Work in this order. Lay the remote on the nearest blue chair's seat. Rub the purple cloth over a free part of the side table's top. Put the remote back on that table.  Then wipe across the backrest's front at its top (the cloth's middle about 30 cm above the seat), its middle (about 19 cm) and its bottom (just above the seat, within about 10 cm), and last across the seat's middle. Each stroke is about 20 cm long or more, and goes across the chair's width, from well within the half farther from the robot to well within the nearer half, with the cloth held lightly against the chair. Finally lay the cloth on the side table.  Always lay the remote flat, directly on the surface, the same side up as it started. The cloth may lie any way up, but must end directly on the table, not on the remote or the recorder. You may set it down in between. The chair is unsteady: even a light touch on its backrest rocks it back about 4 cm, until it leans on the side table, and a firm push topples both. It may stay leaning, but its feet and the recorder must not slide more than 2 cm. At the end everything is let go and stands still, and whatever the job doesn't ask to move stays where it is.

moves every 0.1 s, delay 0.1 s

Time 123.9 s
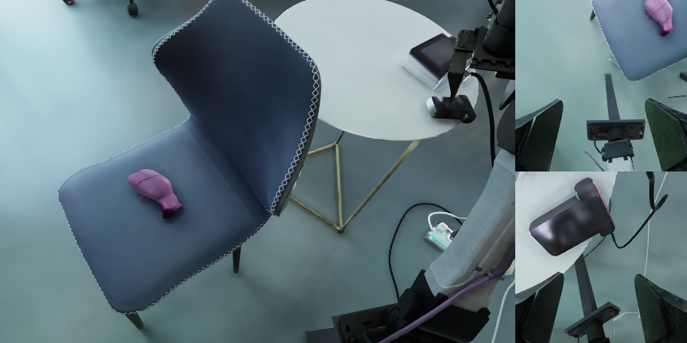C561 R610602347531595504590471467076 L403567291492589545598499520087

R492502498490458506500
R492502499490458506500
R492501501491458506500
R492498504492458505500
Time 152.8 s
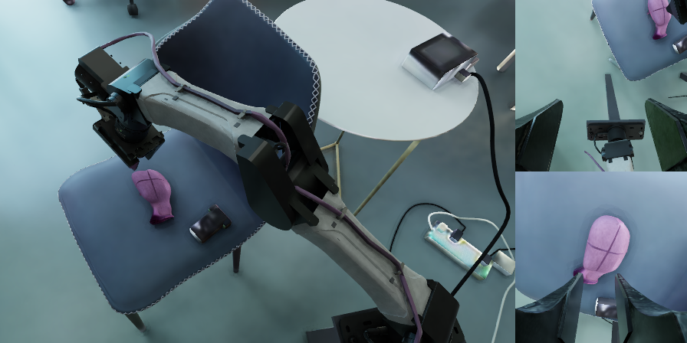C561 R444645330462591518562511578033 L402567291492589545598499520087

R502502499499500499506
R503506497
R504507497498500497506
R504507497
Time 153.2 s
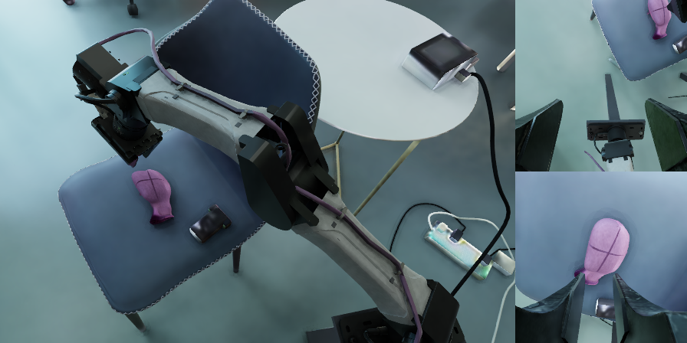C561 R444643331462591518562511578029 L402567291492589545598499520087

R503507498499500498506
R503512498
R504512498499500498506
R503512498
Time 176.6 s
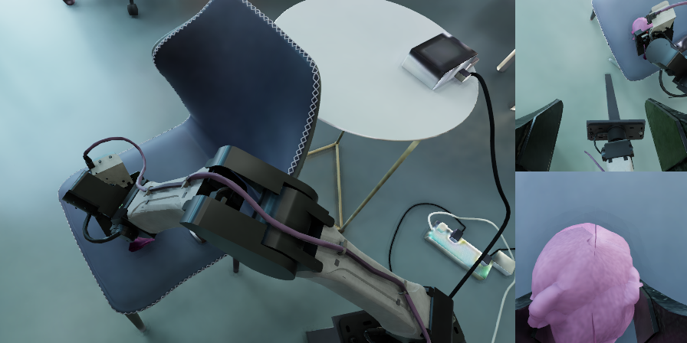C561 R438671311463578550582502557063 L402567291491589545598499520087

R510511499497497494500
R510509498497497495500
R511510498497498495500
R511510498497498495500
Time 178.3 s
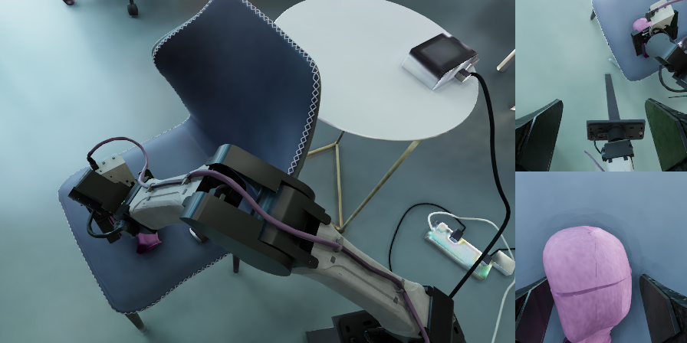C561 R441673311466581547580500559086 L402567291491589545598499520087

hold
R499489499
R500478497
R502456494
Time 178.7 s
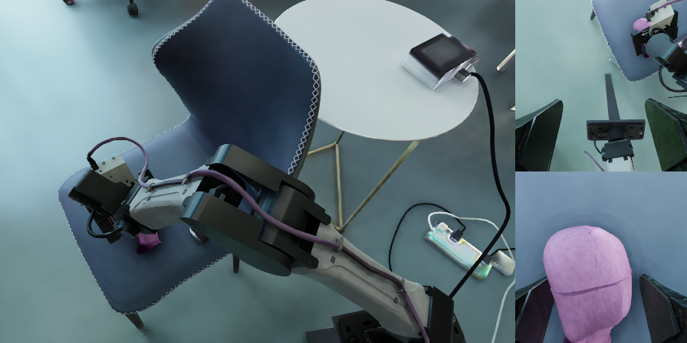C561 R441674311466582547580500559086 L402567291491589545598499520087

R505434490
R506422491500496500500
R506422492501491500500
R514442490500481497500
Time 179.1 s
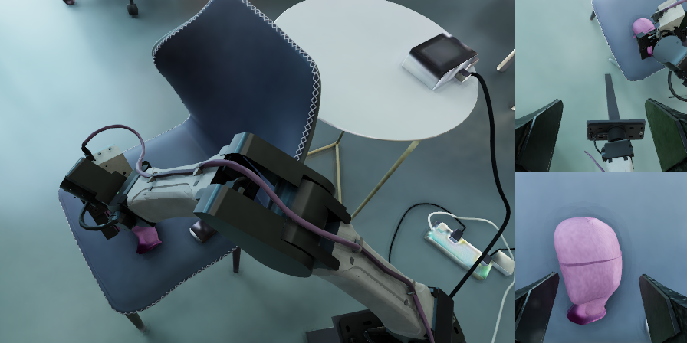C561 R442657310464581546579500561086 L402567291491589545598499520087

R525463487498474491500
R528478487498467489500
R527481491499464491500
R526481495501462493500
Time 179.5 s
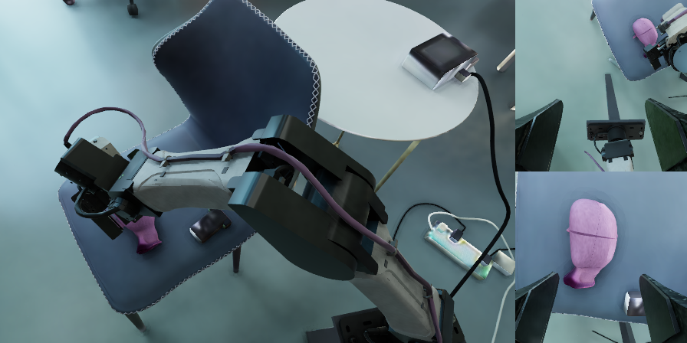C561 R449651307461585534560495580086 L402567291491589545598499520087

R524481496502461494500
R521484496503460495495
R523488496503460494495
R526494497503460493500
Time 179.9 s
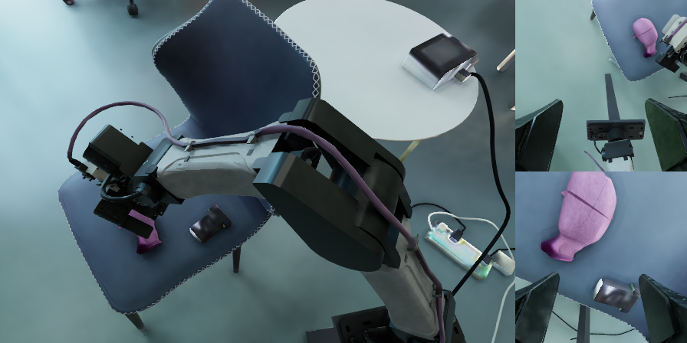C561 R456651307458588521527491596082 L402567291491589545598499520087

R528497498504460492500
R530500498503460492500
R531502497503460492500
R532503497502460492500
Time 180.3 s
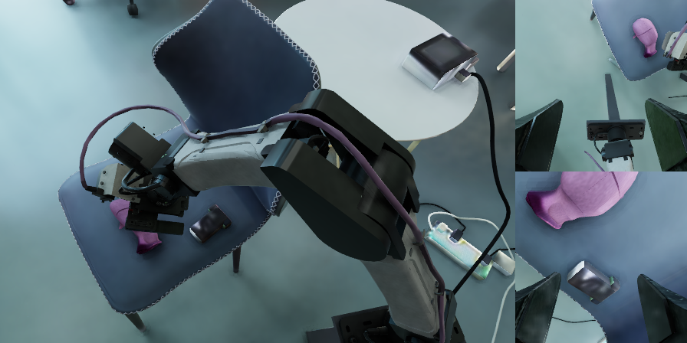C561 R465656308462592508490487599082 L402567291491589545598499520087

R533506496501460492500
R532507494500460493500
R533509492498461493500
R531510489497465494495
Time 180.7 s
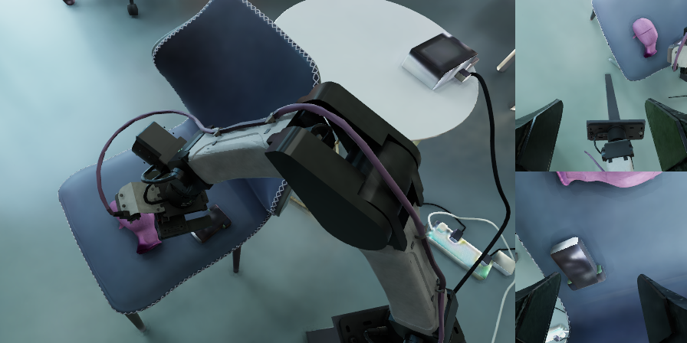C561 R474660310468595498455486588082 L402567291491589545598499520087

R528509488495468495495
R523508487495475496500
R519506487495481496500
R516506486494488496500
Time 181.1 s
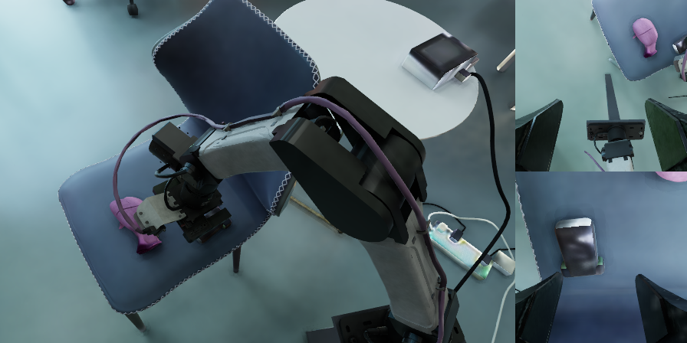C561 R478662310471595491434487574078 L402567291491589545598499520087

R513504486494492496500
R513504487494496496500
R512504488494498496500
R512504488494499496500
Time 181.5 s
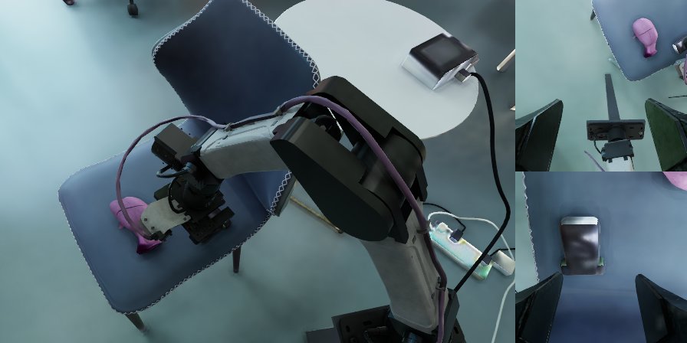C561 R479662309472595489430487570078 L402567291491589545598499520087

R512504488494499496500
R511504490495499497500
R509503493496500497500
R505502495
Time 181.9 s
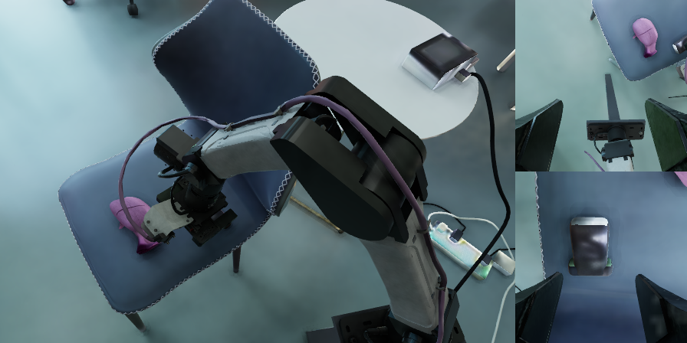C561 R481663307475596485429492570078 L402567291491589545598499520087

R501500498
hold
hold
R498500501
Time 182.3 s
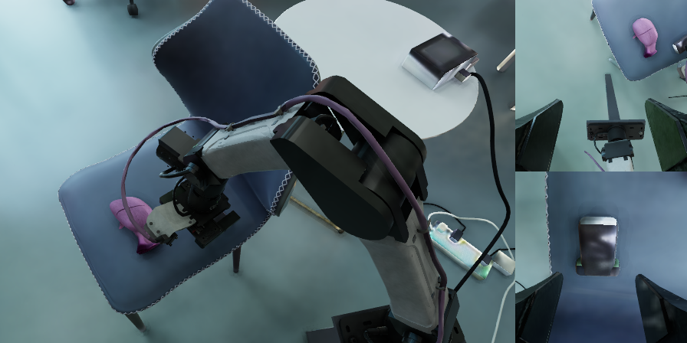C561 R482663306476596483429494570078 L402567291491589545598499520087

R498500501
R498499501
R498499501
R498499502
R498499502
R498499502
R498499501
R498499502
R498499502
R498499501
R498499501
R498499501
R498506501
R498514501
R499526501
R498534502
R498532502
R498527502
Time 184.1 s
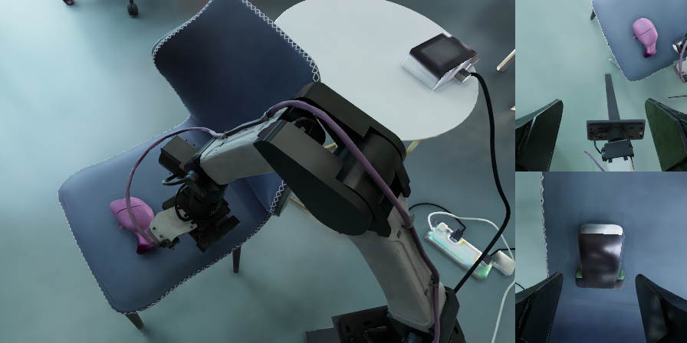C561 R483672306478596482429496570078 L402567291491589545598499520087

R497519502502499502500
R497516502502499502500
R499511501
R500507501
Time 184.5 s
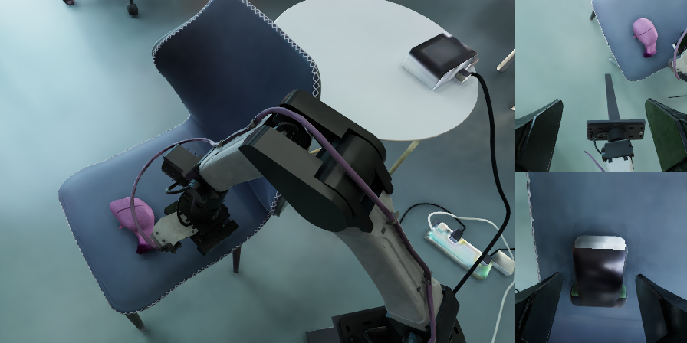C561 R482677306477596483429495570078 L402567291491589545598499520087

R499503501
R500502500
R501502500
R502502499
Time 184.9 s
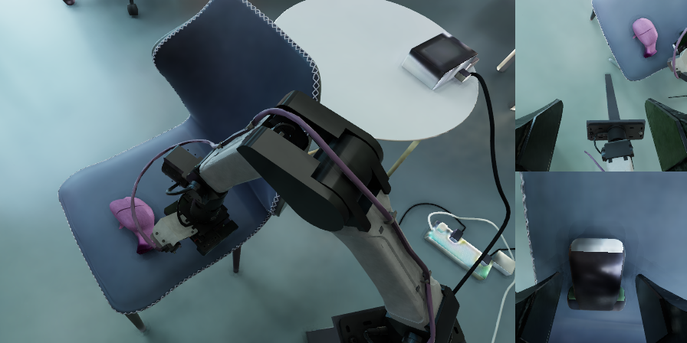C561 R481677307476596484429494570078 L402567291491589545598499520087

R503502498
R503502498
R502501499
hold
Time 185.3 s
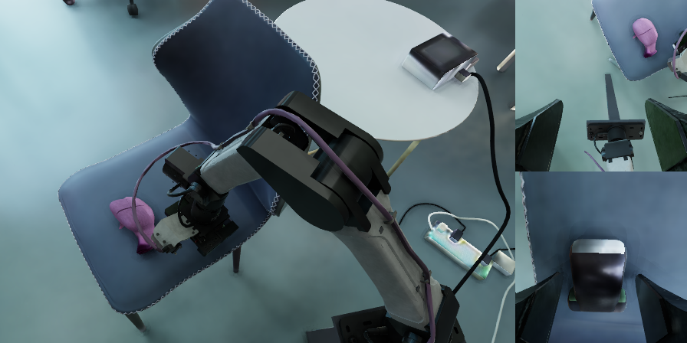C561 R482678306476596484429494570078 L402567291491589545598499520087

hold
R501500500500500500460
R501500500501500500460
R501500500501500500460
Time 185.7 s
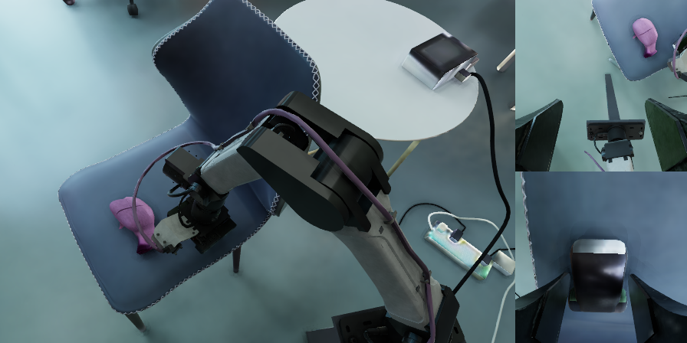C561 R482678306476596484429494570048 L402567291491589545598499520087

R500500500500500500460
R501499501500501499460
R501499501500501499460
R500492501
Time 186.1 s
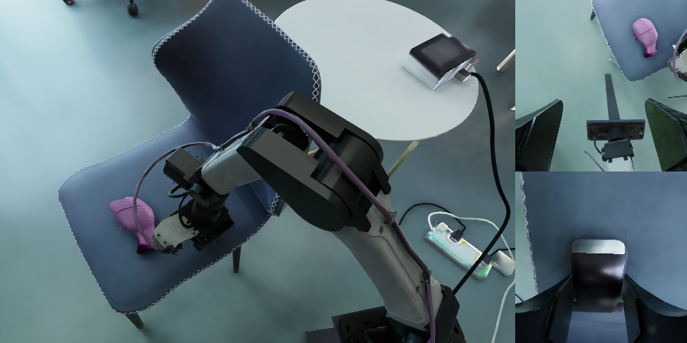C561 R482678306475596484429493570048 L402567291491589545598499520087

R500486501
R500477501
R499468502
R498451503
R494435505
R492429506502500502490
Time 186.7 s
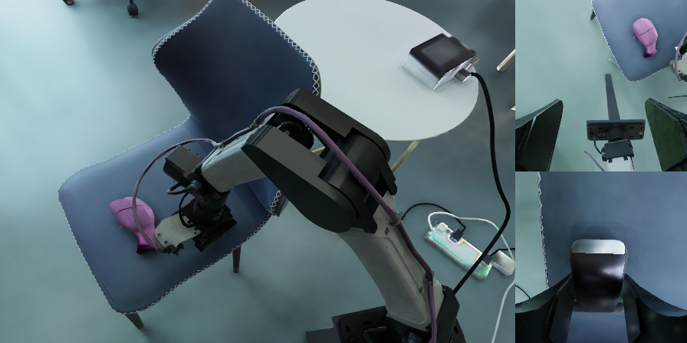C561 R484672305478596482428497570048 L402567291491589545598499520087

R493431506502500503490
R497446504
R501458501
R500471500
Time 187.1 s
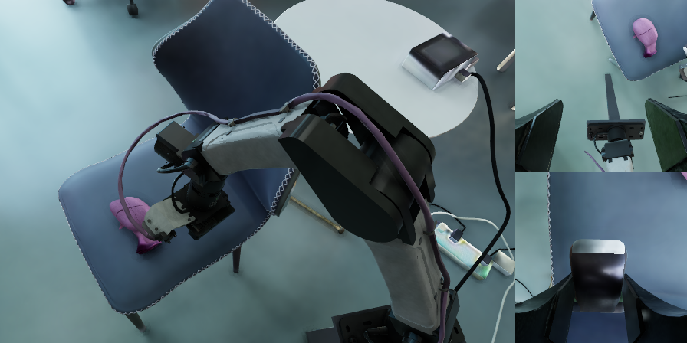C561 R482658306477596483429495570048 L402567291491589545598499520087

R497476501
R495477504
R493477505503500503490
R492477506503500503490
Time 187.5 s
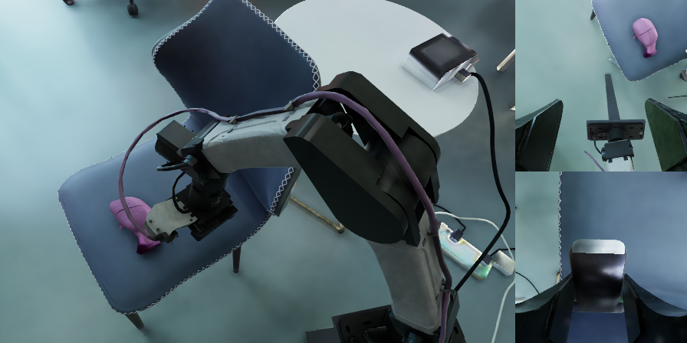C561 R484658305479596482428498570048 L402567291491589545598499520087

R492477506503500503490
R492480507503500503490
R495487504502500502490
R500496501
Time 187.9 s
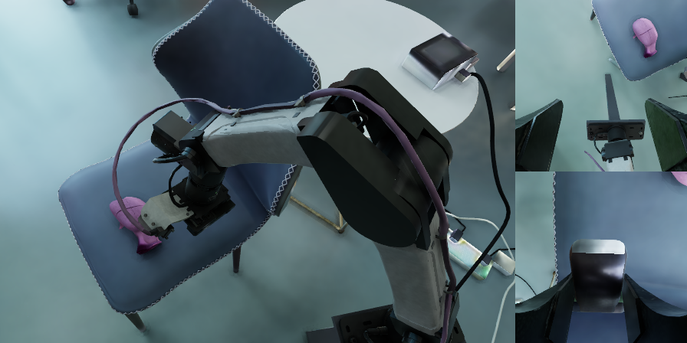C561 R481652307475596484429493570048 L402567291491589545598499520087

R502502499
R502503500
R501503500
R500503500
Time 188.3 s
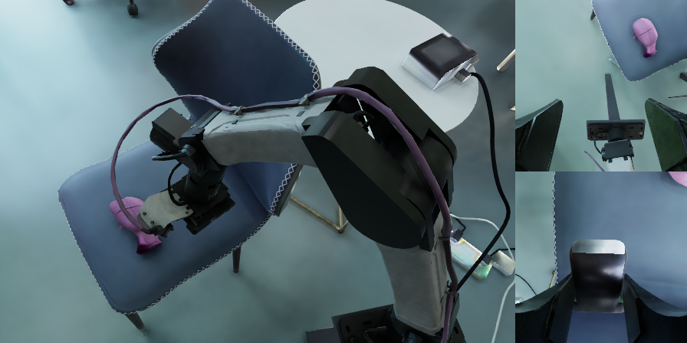C561 R482651307476596484429494570048 L402567291491589545598499520087

R500502500
R500502500
R500502500
R500502500
R500502500
R500502500
R500502500
R500502500
R500502500
R500502500
R500502500
R500502500
R499495502500501499490
R499489503499501497490
R499476506499502497490
R502467506499504497490
R511447505499508500490
R519426507500511502490
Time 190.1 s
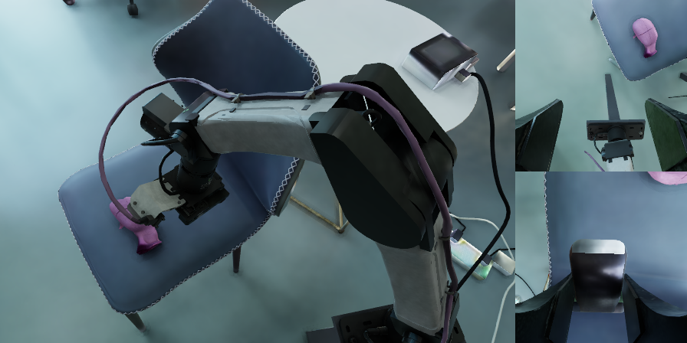C561 R479644309476596485429493570048 L402567291491589545598499520087

R526401508503515507490
R527386508506518512490
R536387498505519513490
R542395491504519513490
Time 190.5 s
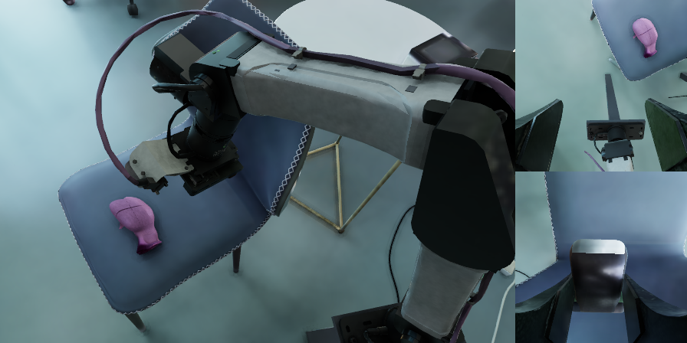C561 R486613313463593496441480578048 L402567291491589545598499520087

R550405484502520512490
R554410480502521513490
R559419481500526513490
R562427483499530513490
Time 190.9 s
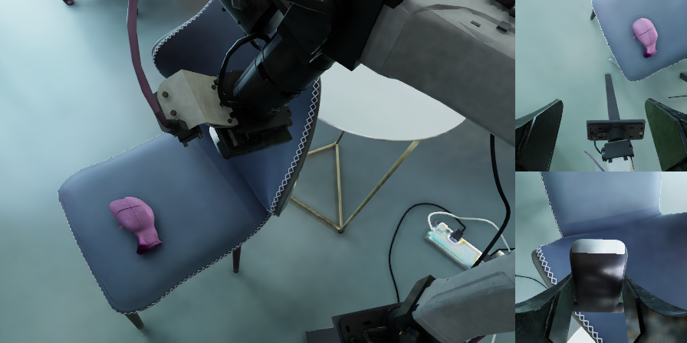C561 R502583310452587511461468587048 L402567291491589545598499520087

R560444493496536511490
R556459501493539510490
R549476512490541507490
R544485520489542506490
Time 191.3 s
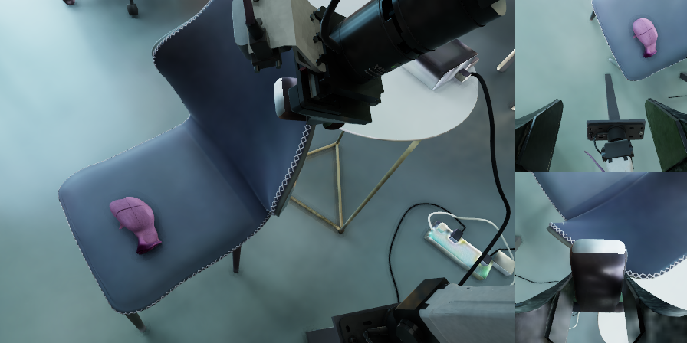C561 R521568312451583527499469595048 L402567291491589545598499520087

R539493528489543504490
R536501535488543504490
R536510541487543503490
R538514544488543502490
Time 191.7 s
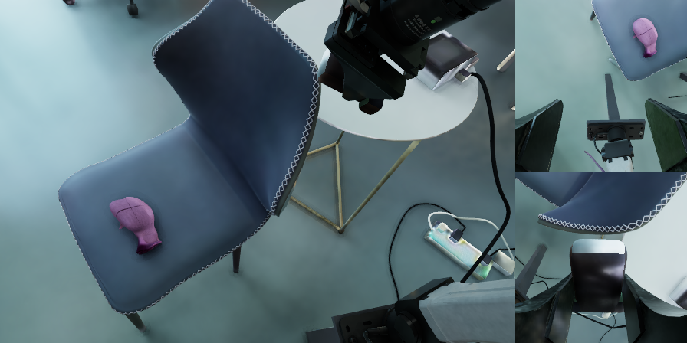C561 R534568322463586535539480590048 L402567291491589545598499520087

R540517546489543502490
R541520547489543502490
R546524547489543502490
R549528546490543502490
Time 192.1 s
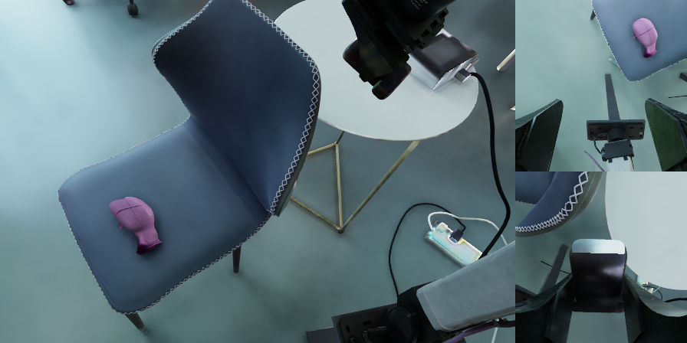C561 R547575337478591536573491568048 L402567291491589545598499520087

R553532541490543502490
R554533539491543502490
R552531535494540501490
R549530531495537501490
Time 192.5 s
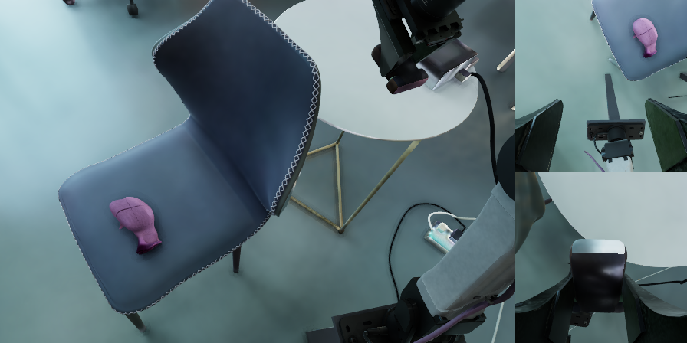C561 R564587348491595529594499533048 L402567291491589545598499520087

R541527525497531500490
R536523524499527500490
R533523521500524499490
R533524520500523499490
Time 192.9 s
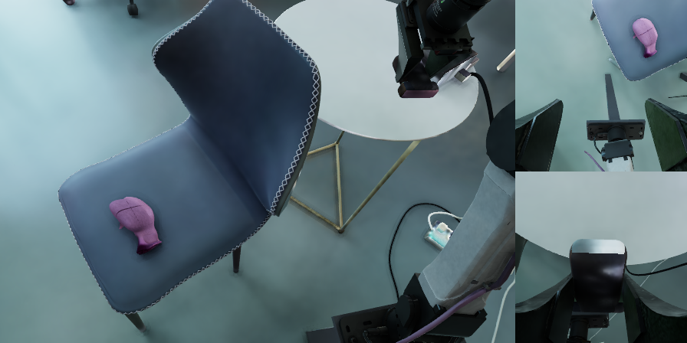C561 R576596353499597524600500506048 L402567291491589545598499520087

R533527518500522499490
R532530517500521499490
R524525514501516499490
R516521510501511499490
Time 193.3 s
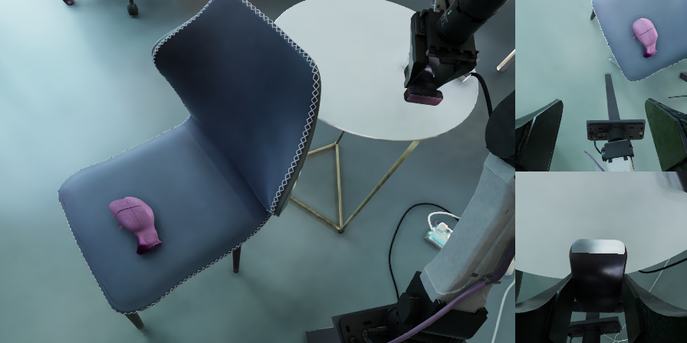C561 R585603356503598522599499488048 L402567291491589545598499520087

R508518507501507499490
R505517506500505499490
R505522504500504499490
R504527504501504499490
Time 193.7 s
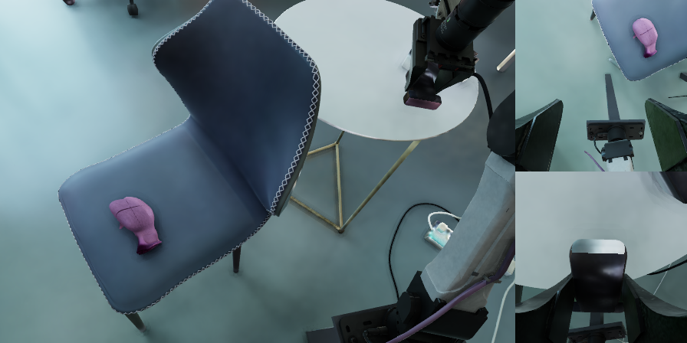C561 R586606357504598522599499485048 L402567291491589545598499520087

R504529502501504499490
R504521504502504499490
R505512508505504499490
R505509508505503498490
